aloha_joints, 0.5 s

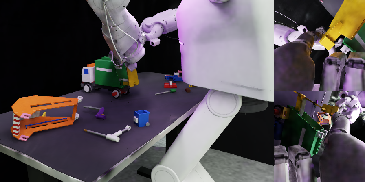R joints 89 -43 -10 69 -49 35 4, 485 -112 182, -49 69 -53, -81 -15 56, 92, tips -52 -42 201, -53 -150 200, -18 -75 99, 1 -78 91, 19 -87 80. L joints 98 -49 -36 111 -53 -39 -4, 420 7 195, 8 -86 -51, 100 9 0, 24, tips -42 80 196, -42 113 197, -17 75 101, 3 76 93, 21 82 84. Camera -227 922 338, 54 -80 -26, -83 -56 0
[1.709, -0.851, -0.635, 1.945, -0.930, -0.674, -0.064, 0.25, -0.042, 0.080, 0.196, -0.042, 0.113, 0.197, -0.017, 0.075, 0.101, 0.003, 0.076, 0.093, 0.021, 0.082, 0.084, 1.560, -0.749, -0.182, 1.211, -0.854, 0.613, 0.074, 0.98, -0.052, -0.042, 0.201, -0.053, -0.150, 0.200, -0.018, -0.075, 0.099, 0.001, -0.078, 0.091, 0.019, -0.087, 0.080]

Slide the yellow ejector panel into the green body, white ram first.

[1.703, -0.841, -0.624, 1.914, -0.914, -0.656, -0.045, 0.00, -0.042, 0.080, 0.196, -0.041, 0.113, 0.197, -0.017, 0.075, 0.101, 0.003, 0.076, 0.093, 0.021, 0.082, 0.084, 1.560, -0.749, -0.182, 1.211, -0.854, 0.613, 0.074, 1.00, -0.052, -0.043, 0.201, -0.053, -0.150, 0.200, -0.018, -0.075, 0.099, 0.001, -0.078, 0.091, 0.019, -0.087, 0.080]
